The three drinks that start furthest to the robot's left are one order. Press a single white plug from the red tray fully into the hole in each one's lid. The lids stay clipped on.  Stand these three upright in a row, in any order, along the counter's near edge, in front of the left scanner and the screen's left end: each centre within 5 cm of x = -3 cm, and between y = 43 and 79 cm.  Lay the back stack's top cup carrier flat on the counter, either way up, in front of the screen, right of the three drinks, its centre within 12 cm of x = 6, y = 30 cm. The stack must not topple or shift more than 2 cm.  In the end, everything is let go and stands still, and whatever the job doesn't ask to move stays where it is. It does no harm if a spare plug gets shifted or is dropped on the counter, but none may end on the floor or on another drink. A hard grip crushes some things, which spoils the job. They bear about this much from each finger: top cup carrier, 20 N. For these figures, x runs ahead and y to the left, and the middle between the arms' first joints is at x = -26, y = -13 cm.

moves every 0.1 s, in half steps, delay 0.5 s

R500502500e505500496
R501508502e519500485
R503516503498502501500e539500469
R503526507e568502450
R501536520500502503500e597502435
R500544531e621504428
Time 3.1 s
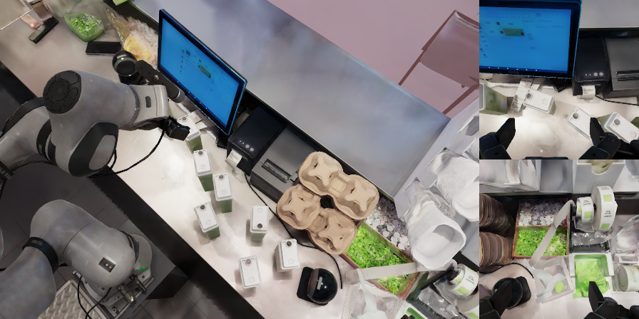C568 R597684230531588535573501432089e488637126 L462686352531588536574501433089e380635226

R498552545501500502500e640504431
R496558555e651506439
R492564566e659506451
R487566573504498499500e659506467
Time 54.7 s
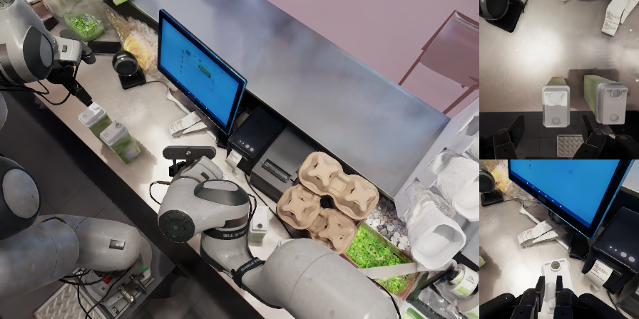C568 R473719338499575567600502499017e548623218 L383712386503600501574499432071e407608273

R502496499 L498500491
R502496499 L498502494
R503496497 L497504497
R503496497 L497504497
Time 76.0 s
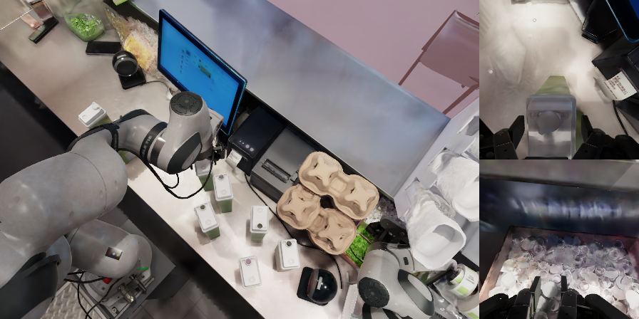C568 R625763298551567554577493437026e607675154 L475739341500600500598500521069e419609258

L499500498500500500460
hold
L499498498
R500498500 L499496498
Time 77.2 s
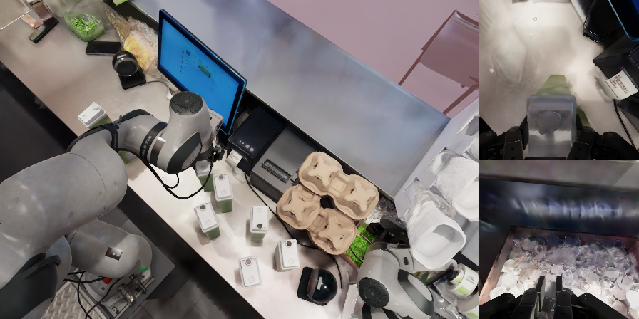C568 R625763299550567555577493437017e607675154 L474739341499600499598501521053e418609257

R465462451494502502490e475444463 L423472583504522499490
R462460446493502503490 L411480593504522502490
R462452441491502505490 L407484601504524502490
R463448438489502506490 L406486607503526500490
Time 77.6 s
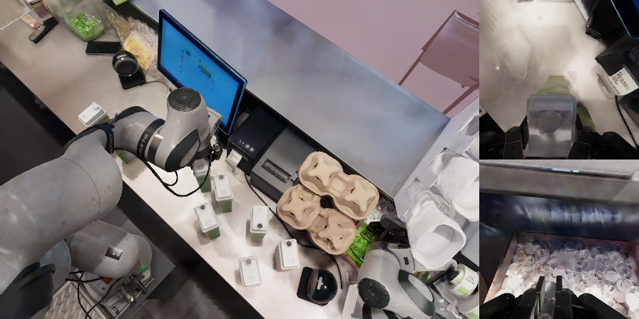C568 R624760299550566556578494437017e606674153 L473735341499600498598501520053e417610255

R464442434486502509490 L407488617501526502490
R465440431483502508490 L406492622501526502490
R461438429483500508490 L405494628501526502490
R459438427483500508490 L405498628503526500490
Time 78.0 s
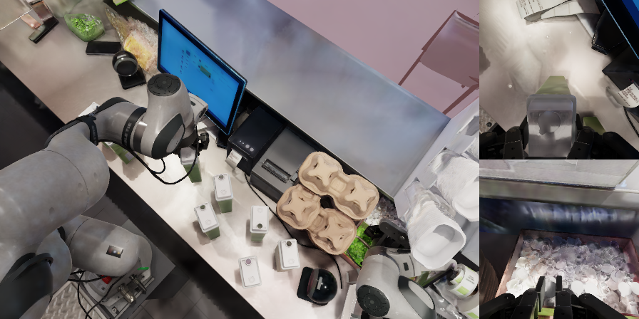C568 R620755295549567555578495438017e604669149 L462733349500600499599500513053e416610255

R455436426483498508490 L402498630504526502490
R452436425485498510490 L399500630504526502490
R451432424485500510490 L397500630503526503490
R448430423486500511490e418454430 L395500631503528503490
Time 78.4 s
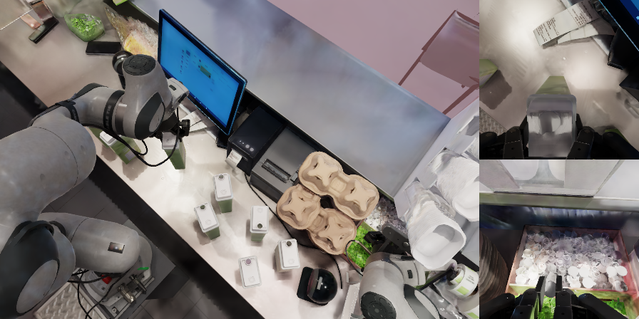C568 R615747288546572552576497436017e599661143 L448732361501600499600499502053e416609262

R442430426486500511490 L391502629504528505490
R437430425485500510490 L388502626502528506490
R426432431483496508490 L383504623502528506490
R419434434483494508490 L381504620501528504490
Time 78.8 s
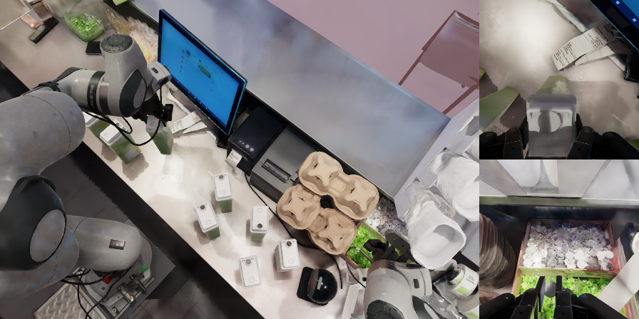C568 R608737279542578547576499435017e591653135 L435731376502600499600498492053e416607273

R406434445482490509490 L374504615499528506490
R400434452482486509490 L371504607499530506490
R392434459482480509490 L366504598499532506490
R389434464482478509490 L363504588498532504490
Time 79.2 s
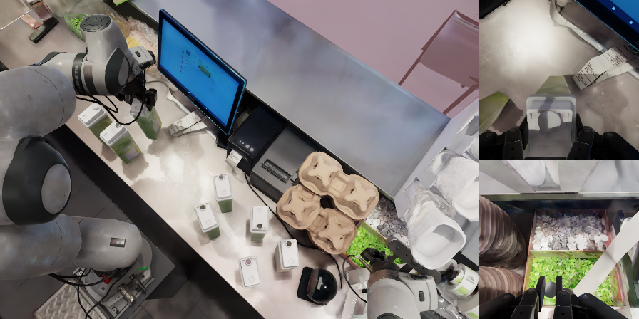C568 R599726271536582543574502433017e581647127 L422731390502600500598498481053e415608285

R381438480483472508490 L358504569498534504490
R374442497485466507490e555530530 L356504554498536504490
R373454521487458506490e572516560 L361504525497536503490
R376460541488454504490 L368504502497536503490
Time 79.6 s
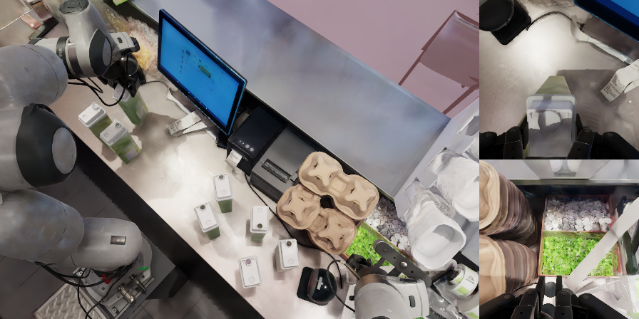C568 R584717266531587537576501435017e575645123 L406731404502600501595499469053e413610297

R385470562490448503490 L383502473498534501490
R394478575490446500490 L398502454498530501490
R400486589492446499490 L416502444498526501490
R400490602493444498490e534456647 L432504434500524500490
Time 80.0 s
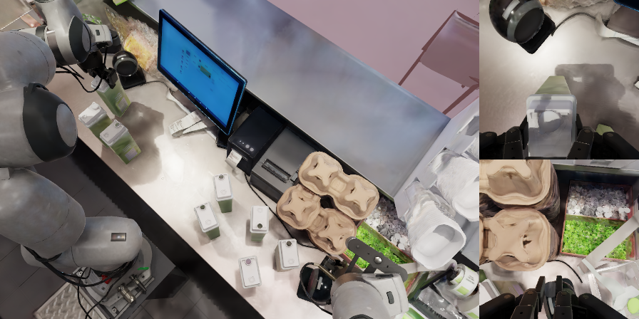C568 R563709266522591535584500446017e578646127 L386731413500600501588500452053e410613306

R399492607495444497490e522456655 L449514443500518500490
R398492613497444497490 L462522456503514500490
R398492613500446497490 L473528473504510502490
R400492615502448496490 L480530485504508502490
